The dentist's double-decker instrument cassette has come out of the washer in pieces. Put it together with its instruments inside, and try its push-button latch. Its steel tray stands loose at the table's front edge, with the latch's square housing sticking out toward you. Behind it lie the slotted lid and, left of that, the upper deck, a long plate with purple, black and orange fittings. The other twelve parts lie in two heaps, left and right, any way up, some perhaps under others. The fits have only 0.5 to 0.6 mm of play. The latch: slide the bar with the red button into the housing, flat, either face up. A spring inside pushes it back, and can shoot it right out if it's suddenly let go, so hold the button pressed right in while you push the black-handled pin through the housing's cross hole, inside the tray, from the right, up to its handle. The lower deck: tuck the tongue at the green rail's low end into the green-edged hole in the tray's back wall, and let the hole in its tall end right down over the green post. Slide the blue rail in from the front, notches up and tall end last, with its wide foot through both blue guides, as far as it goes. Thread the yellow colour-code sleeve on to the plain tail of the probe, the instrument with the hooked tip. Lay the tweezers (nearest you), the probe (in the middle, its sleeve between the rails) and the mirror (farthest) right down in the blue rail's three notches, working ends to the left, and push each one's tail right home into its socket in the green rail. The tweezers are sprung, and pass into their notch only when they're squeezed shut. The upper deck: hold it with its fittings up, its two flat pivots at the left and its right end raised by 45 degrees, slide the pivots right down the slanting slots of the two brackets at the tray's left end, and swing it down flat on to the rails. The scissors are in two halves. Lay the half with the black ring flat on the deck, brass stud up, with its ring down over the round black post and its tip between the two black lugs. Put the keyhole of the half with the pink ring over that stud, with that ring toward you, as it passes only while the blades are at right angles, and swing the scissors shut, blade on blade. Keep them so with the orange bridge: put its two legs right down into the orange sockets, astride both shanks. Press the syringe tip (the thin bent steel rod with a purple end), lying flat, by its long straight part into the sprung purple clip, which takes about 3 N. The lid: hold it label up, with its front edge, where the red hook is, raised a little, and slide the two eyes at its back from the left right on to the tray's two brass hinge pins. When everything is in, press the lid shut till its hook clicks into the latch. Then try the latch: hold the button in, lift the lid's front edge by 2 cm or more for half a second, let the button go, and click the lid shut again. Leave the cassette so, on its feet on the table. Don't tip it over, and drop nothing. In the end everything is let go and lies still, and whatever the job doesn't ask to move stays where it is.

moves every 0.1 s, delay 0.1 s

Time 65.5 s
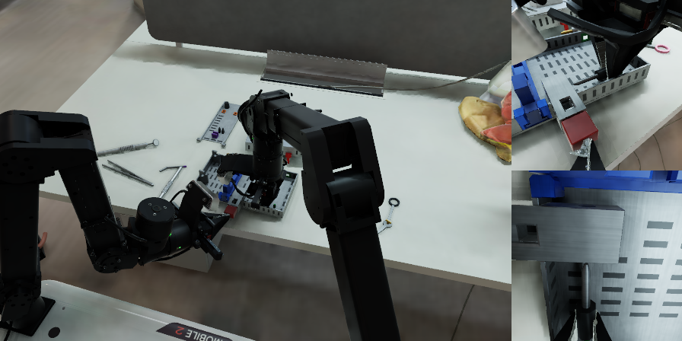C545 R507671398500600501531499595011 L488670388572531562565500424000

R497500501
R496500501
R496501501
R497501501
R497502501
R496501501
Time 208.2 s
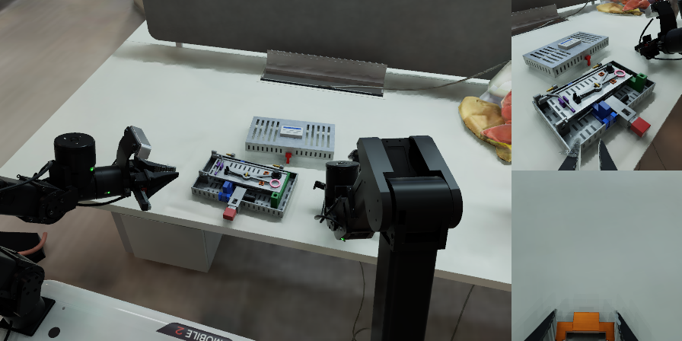C545 R560672409543550575587500450040 L463646398585526546548501412013

hold
hold
R500492499 L510498504511511511500
R500484499 L520495508521521522500
R489470499502495502490 L525494508528530527506
R478461499504490504490 L524498505529533527506
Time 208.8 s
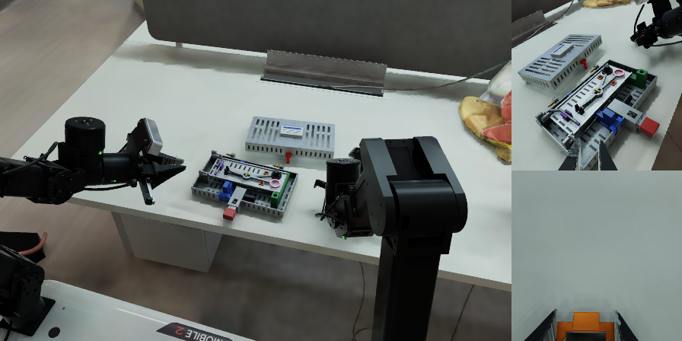C545 R560669408542550575587500451040 L467643401587532538532522408014

R458465498511475509490 L524500503529536524507
R446474496515464513490 L524499503529538520500
R439476497519456513490 L524498503529541515506
R439470500523454512490 L524496502529542512505
R440468499525453509490 L525495501529544507506
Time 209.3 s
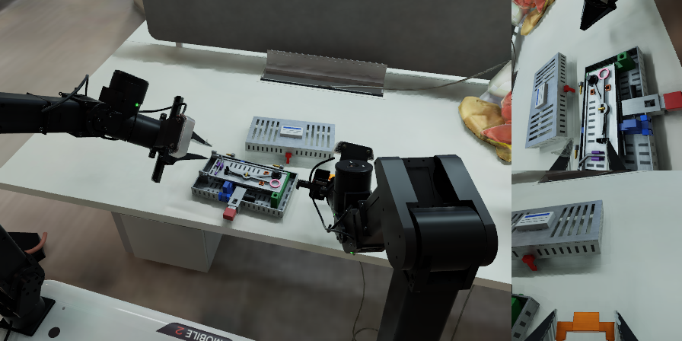C545 R540657406495538592598522497040 L479641407586550508470563429024

R439469496525453507490 L525494501528545503500
R436469493524456504490 L525494501526545497500
R434467491523460502490 L525493500525545493500
R457477493515476501490 L527493498524543488500
R482488496508490500490 L528493496522542485500
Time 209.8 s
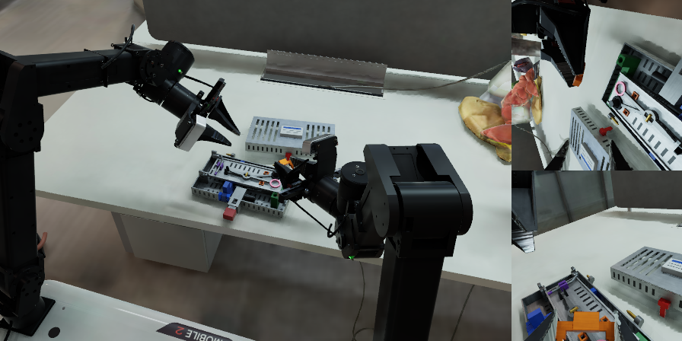C545 R513646404434506575574521564040 L493637413580554475444582496028

R498496500503498500490 L531505485513527489500
R500497501 L533517475504513495500
R500497500 L524511480500505498500
R499497500 L510503493
R499497500
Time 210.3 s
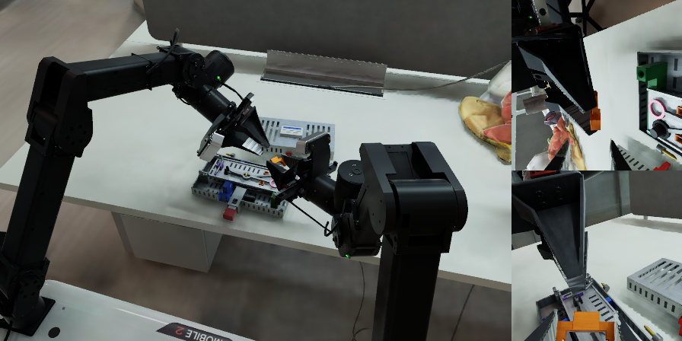C545 R511645404431503572571518568040 L506641407576550459458586527028

L498500499497499501500
L499499497
L500499496
L499500497
L499499497
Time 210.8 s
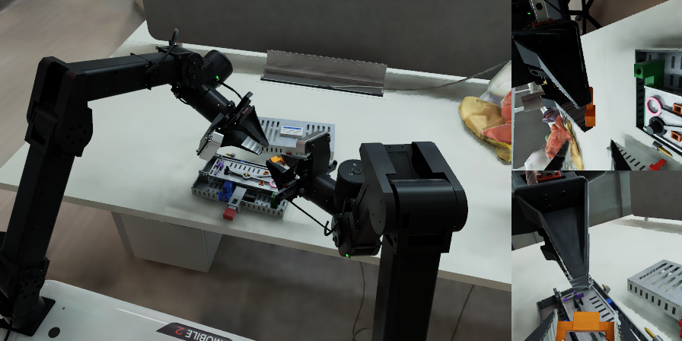C545 R511644404430503572571518568040 L506641408576550459457586525028

L500499498
hold
hold
hold
hold
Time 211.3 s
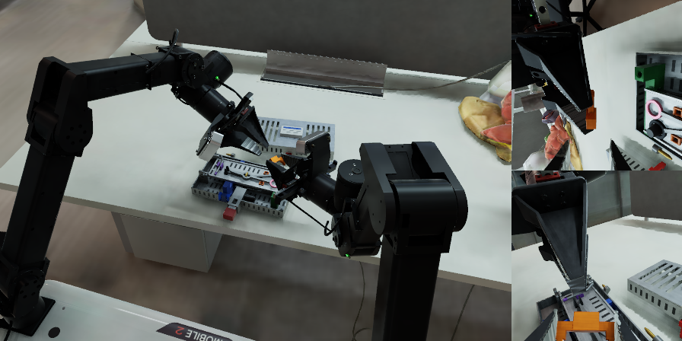C545 R511644404430503572571518568040 L506641408576550458456587524028

L506504497
L510508495501500500500
L512508496
L510507498
L508507500
L507508500
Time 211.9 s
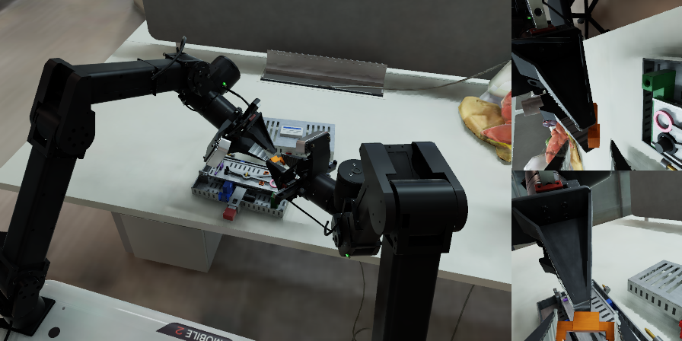C545 R510644404430502572571518568040 L510643405576549458457587524028

L506507500
L506508500
L506508500
L505507501
L503506502
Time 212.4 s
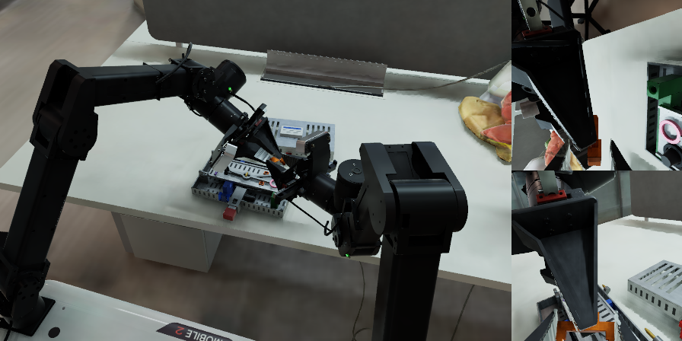C545 R510644404430502572571518568040 L513645403576549458457587524028

L501505503
L500504503
L500504503
L500504503502499501471
L500503502501500500471
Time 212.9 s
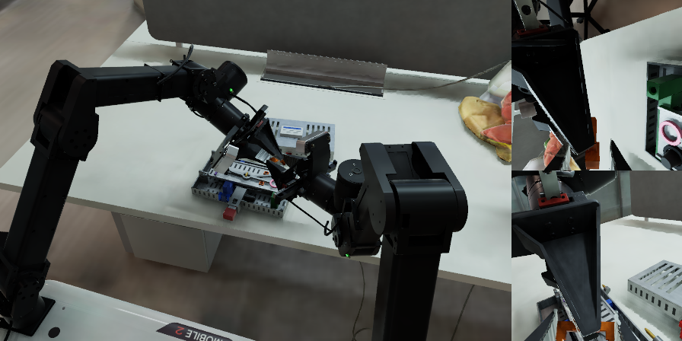C545 R510644404430502572571518568040 L513645403576550458457587525022

L500502501501500500485
L501500501500500500492
L501500501500500500492
L500500501500500500492
hold
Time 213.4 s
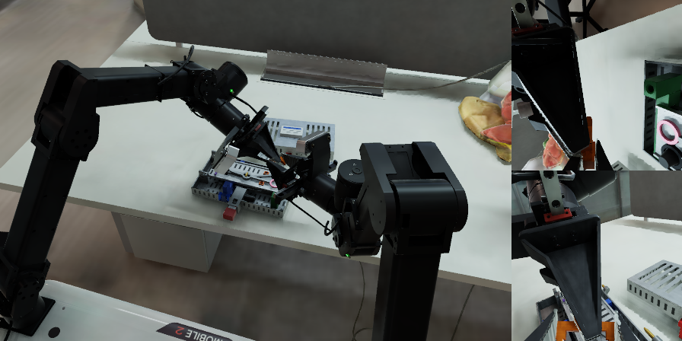C545 R511644404431503572571518568040 L513646404576550458457587525008

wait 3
R500500500500500500514
R500500500500500500513
R500500500500500500511
hold
hold
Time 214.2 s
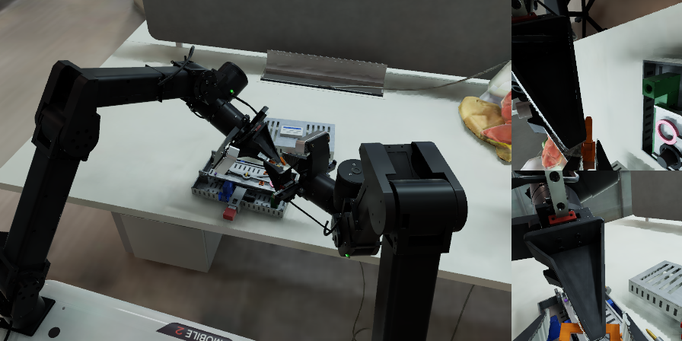C545 R510644404430502572571518568051 L513646404576550459456586525008

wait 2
R508501493
R515501486
R525500471499501498500
R531500460499501497500
R518507448496507483500 L497505505510495514492
R503515439492514469500 L493510511520489528492
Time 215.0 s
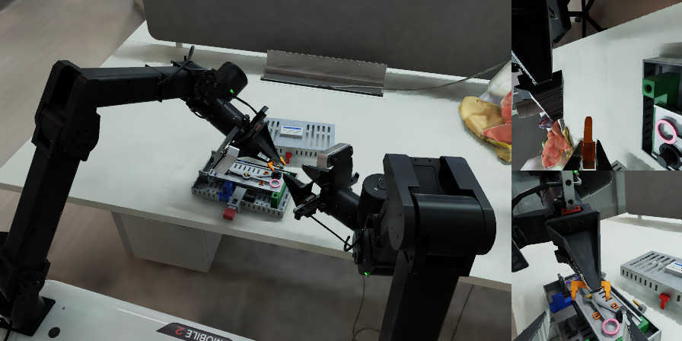C545 R520643392434506574574515565051 L513647404575553460454585526008

R497516460493510475500 L491513513527485536492
R504520486493506488500 L489513512528484537492
R504514499495503497500 L487515514530483537492
R501506499 L486515515532483536492
R500505499 L486523515529486530492
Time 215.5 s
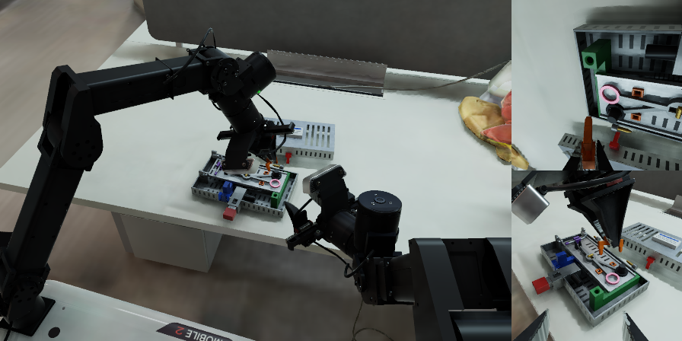C545 R520646379445524580583499556051 L510651410540592505415535539008

R500504499 L486528515525488524492
R500503500 L490525513515493514492
R500503500 L494520510508496506492
L498510505504498501492
L499503504
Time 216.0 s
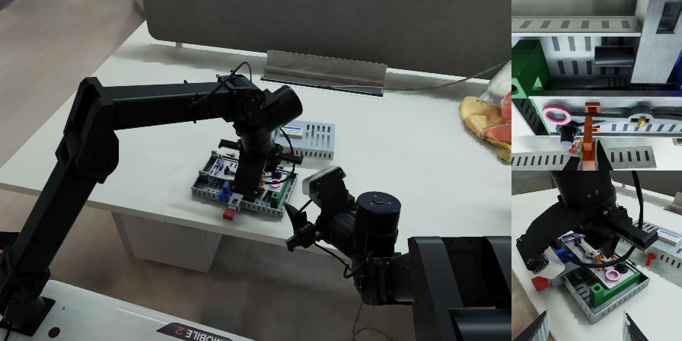C545 R521647379446526580583500556051 L506661413513594531406502535008

L500499503
L499498502
L499498502
L499498502
L499498501
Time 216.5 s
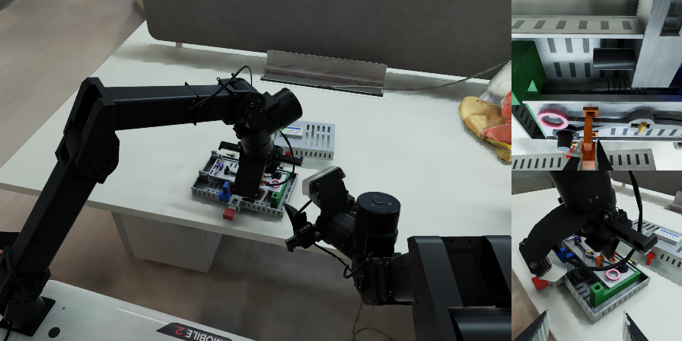C545 R520647379446526580583500556051 L506662414513594533406501534008

L500499501
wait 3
L500501501
L501502502
L501504502
L500505502
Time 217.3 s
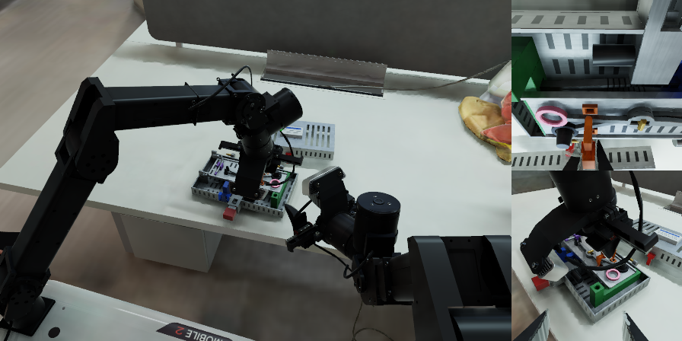C545 R520647379446526580583500556051 L506662414513593534406501534008

L500507502
L499509501
L498510501
L498510501
L498510501
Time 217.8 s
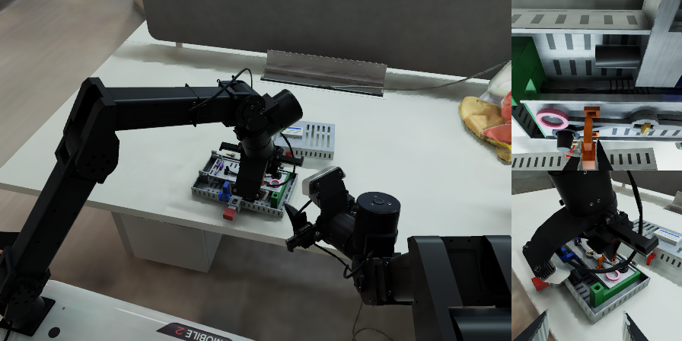C545 R520647379446526580583500556051 L507663414514593534406501534008

L498510501
L499509501
L499507500
L499506500
L500506500
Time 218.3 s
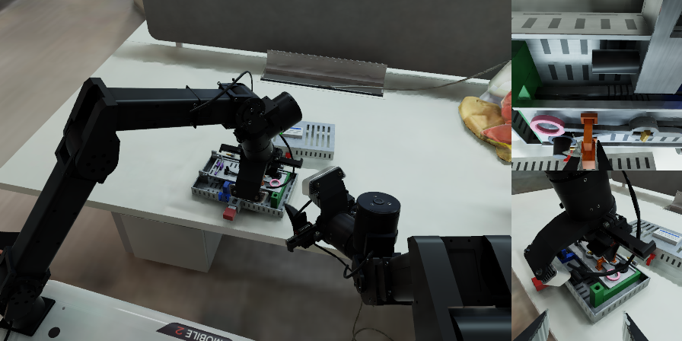C545 R520647379446526580583500556051 L506664414513593535406501533008

L500505500
L500505500
L500504500
L500502500
hold
hold
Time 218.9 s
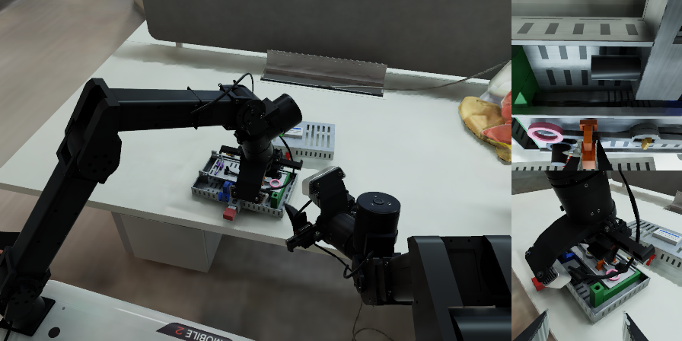C545 R520647379446526580583500556051 L506665414513593534406501533008

hold
L500501500500500500514
L500500500500500500511
L500500500500500500508
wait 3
L497491497
L496481493
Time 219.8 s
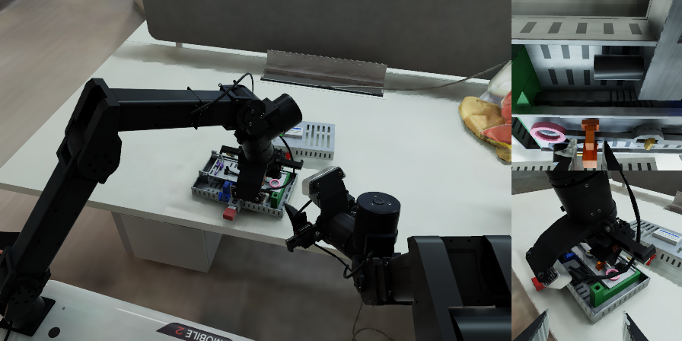C545 R520647379446526580583500556051 L506665414513593533406501533018

L488472490496491492500
L481466489492481483500
L474476493486471474500
L470487499482465469500
R501503526492508501505 L470492500480463466500
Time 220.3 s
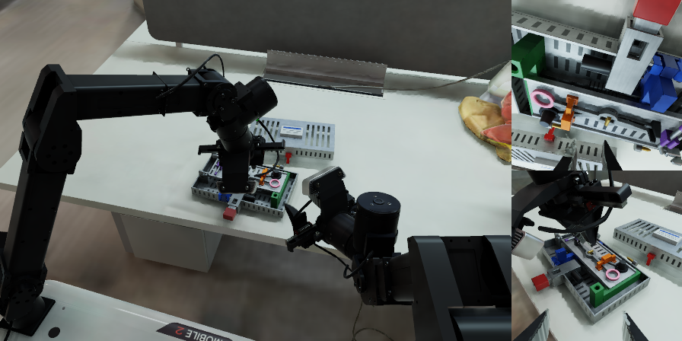C545 R520647379446526580583500556051 L496657410523594527403521508018

R501506553483516501505 L472490500480464464500
R504509568479522501508 L473488499479465463500
R505514566477523500506 L472487500478466463500
R506516564478524499508 L470487501476468462500
R506514563479524498505 L468486501475470462500
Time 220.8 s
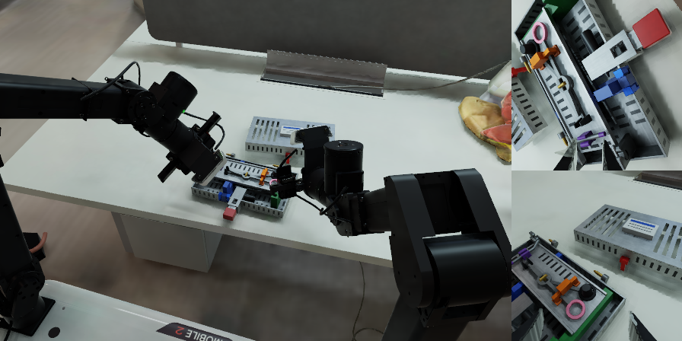C545 R520649406467545583594510532061 L478655410555581520439555444018

R506514562481524496506 L466485500474473461500
R506514562482524494500 L464485500474475460500
R506514561484524492500 L460484499472478459500
R507513559484524491500 L457483499471482459500
R507509532489516494500 L452482498470487458500
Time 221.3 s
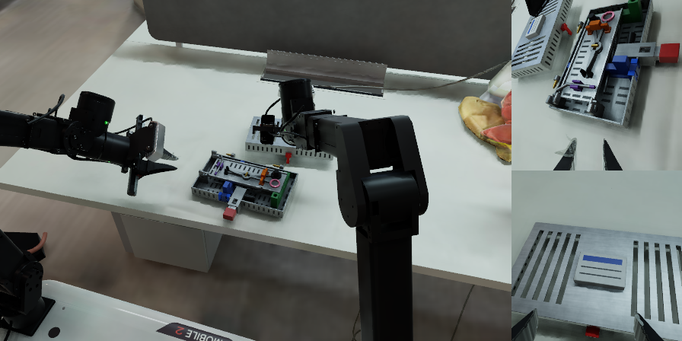C545 R520654440500566575600505495067 L457652410584549524505538408018

R506507504494507497500 L448483496469491458500
R505501496497503499500 L469487495481497472500
R503497499 L492490495493502487500
R503497499 L503492497500503496500
R502498499 L501496498
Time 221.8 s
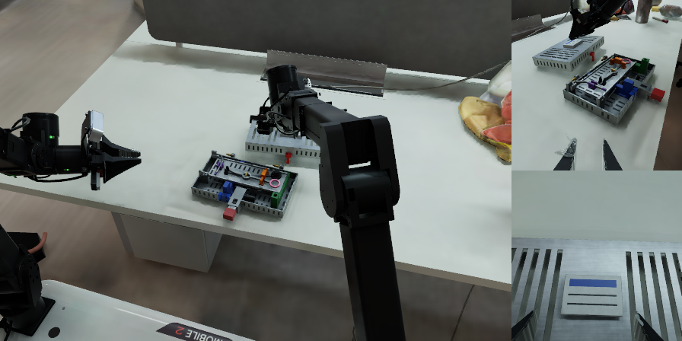C545 R521656444510571569599501485067 L442648410595519526527500404018

R501498500 L501496498
R501498500 L502496498
L501497499
L501498499
hold
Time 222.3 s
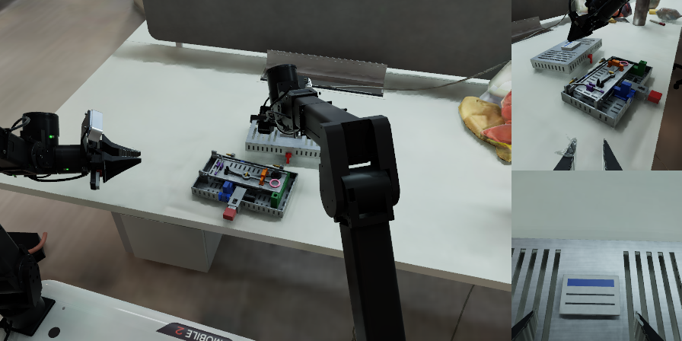C545 R522656444511572569599500484067 L442648410595518525525500403018

hold
hold
hold
R502506506
R503511510501499499500
R502514512
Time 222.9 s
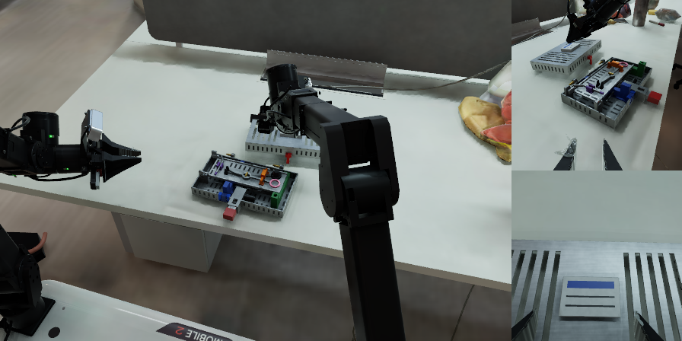C545 R522657445511571569599500484067 L442647410595517525525500403018

R501511510
R500506509
R499505509
R499506508
R499507508
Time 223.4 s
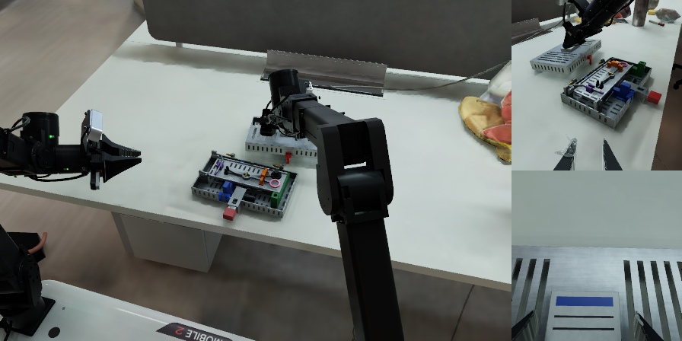C545 R523661449512571569599499484067 L442647410595517525525500403018

R499505506
R499504506
R499504507
R498504505
R498503502
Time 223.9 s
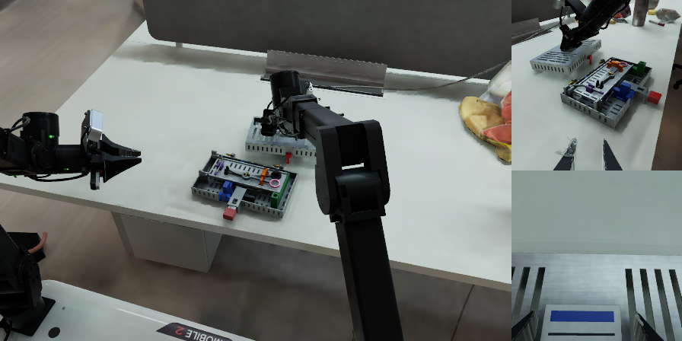C545 R524663451512571569599499483067 L442647410595517525525500403018

R498501501
R498501501
R498501502
R498501501
hold
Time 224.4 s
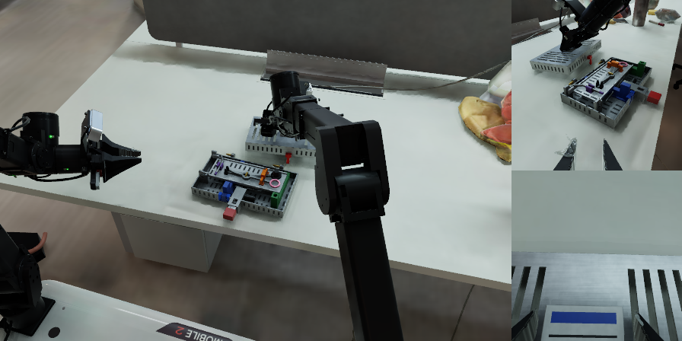C545 R524663451511571569599500484067 L442647410595517525525500403018

hold
hold
hold
R500501500499500500460
R500501500499500500460
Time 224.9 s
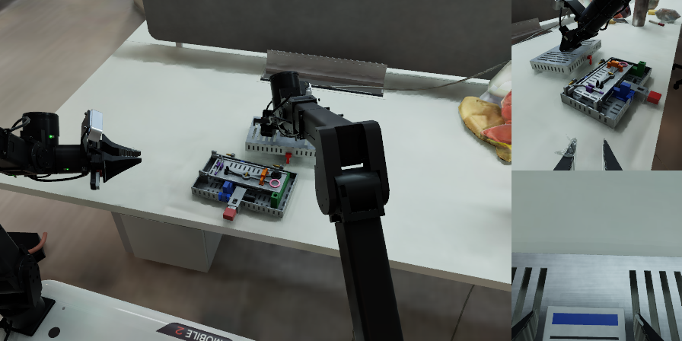C545 R523663451511571570599500485061 L442647410595517525525500403018

R500501500499500500460
R500501499500500500460
R500501499500500500460
R500501499499500500460
hold
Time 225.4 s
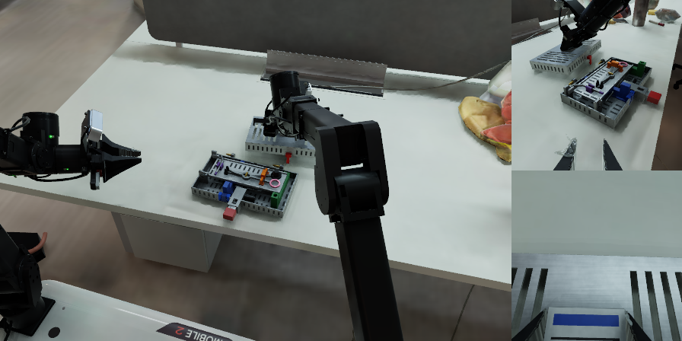C545 R523663452511571570599500485054 L442647410595517525525500403018

hold
hold
hold
R500494499
R500488499
R500475500
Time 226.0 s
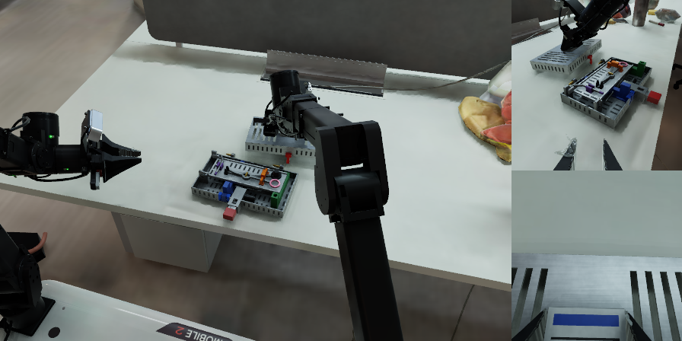C545 R523663451511572568599500485054 L442647410595517525525500403018

R501462501
R500466504505501500490
R500475505506501500490
R500482506505501500490
R501484506505501500490
